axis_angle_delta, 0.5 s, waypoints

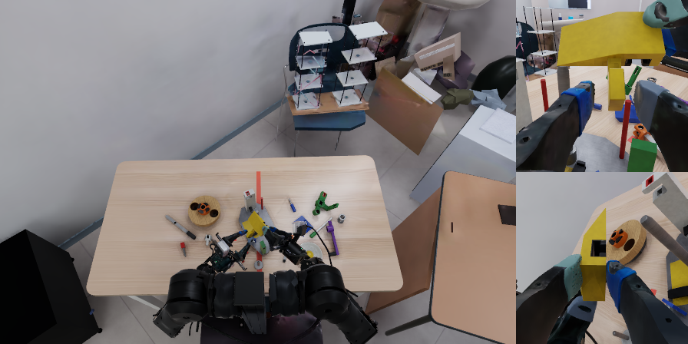R 253 -34 214, 72 69 -12, 39 -54 -75, 18. L 245 30 175, 62 -76 20, -78 -63 4, 27. Camera -131 -18 1224, 52 1 -86, -2 -100 -2

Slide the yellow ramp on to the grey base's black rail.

right position: 0.0 0.0 0.0; rotation: -0.20 -0.43 -0.88 0.1; gripper: 0.4
left position: 0.7 -1.0 0.3; rotation: -0.84 0.36 -0.40 0.5; gripper: 2.8
